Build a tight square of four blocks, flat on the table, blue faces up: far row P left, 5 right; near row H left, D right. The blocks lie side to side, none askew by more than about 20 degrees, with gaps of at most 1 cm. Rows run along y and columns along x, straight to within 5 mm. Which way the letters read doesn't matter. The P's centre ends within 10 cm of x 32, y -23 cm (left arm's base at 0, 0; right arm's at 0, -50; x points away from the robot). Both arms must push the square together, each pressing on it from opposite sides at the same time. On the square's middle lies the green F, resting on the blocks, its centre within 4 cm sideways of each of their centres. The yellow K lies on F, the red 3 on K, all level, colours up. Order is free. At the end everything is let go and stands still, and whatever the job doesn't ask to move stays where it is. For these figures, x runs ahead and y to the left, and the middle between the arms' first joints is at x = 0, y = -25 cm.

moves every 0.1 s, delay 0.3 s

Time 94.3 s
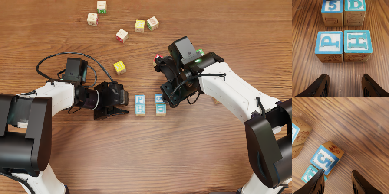C572 R516714317463593506575526561032 L483718313580560509507505400032

R506498494514476514500
R505497494514476514500
R505497493514476514500
R504496493514476515500
R504496493515476515500
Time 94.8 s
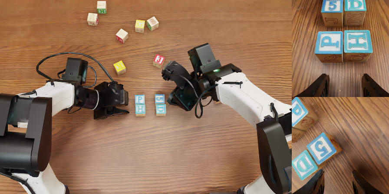C572 R520717317447585509553524581032 L483718313580560509507505400032

R503496493515476515500
R503498492515476515500
R503501492515476515500
R504505491514476515500
R499508490512478515500
